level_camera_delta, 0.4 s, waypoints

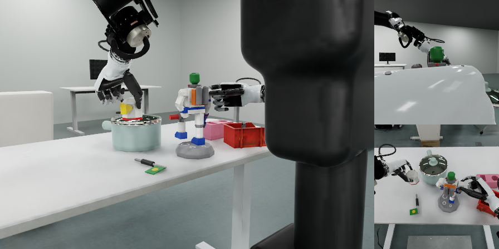R 62 64 907, -84 -33 -44, -46 -1 89, 25, tips -67 134 179, -67 174 195, -65 125 142, -84 131 131, -103 137 119. L -155 93 818, 43 76 49, -76 1 66, 56, tips 38 102 195, 40 188 209, 46 124 155, 66 127 146, 87 134 139. Camera 254, 0 18 98, 100 0 0

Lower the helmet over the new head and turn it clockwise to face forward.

R500500500500501500475t500500500i500499500 L579412504500518502456t500499500i500501500m500500500
